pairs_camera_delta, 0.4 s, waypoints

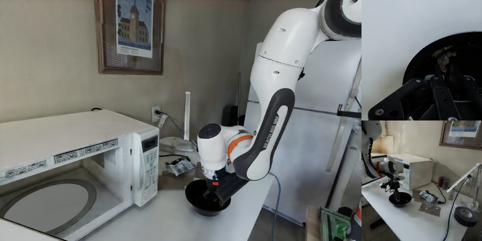R 153 313 703, 19 82 53, -81 44 -38, 19. Camera 522, 6 -96 -27

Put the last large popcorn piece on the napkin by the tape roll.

position x=+1 y=+4 z=+2 rotation rx=-1.5 ry=-1.1 rz=+0.3 grip=+1
